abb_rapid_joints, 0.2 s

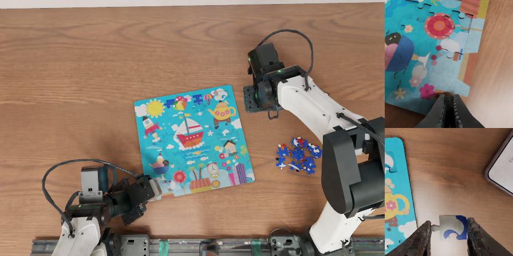R joints 18 110 73 -39 4 11, 386 -142 68, 25 0 -97, 9 -100 2, 33. L joints 2 55 4 -22 38 61, 138 157 20, 28 -59 -75, -90 -43 0, 0. Camera 27 30 890, 33 1 -95, 0 -100 -2
T_ROB_R: MoveAbsJ [18.1,110.1,73.1,-39.3,3.9,11.2], vmax, fine, tool0;
T_ROB_R: g_MoveTo 33.0;
T_ROB_L: MoveAbsJ [2.2,54.6,4.3,-21.5,38.2,60.8], vmax, fine, tool0;
T_ROB_L: g_MoveTo 0.0;

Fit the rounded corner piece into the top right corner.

T_ROB_R: MoveAbsJ [21.6,117.6,82.1,-42.6,5.2,14.8], vmax, fine, tool0;
T_ROB_R: g_MoveTo 29.6;
T_ROB_L: MoveAbsJ [2.1,55.2,3.7,-22.5,35.6,61.1], vmax, fine, tool0;
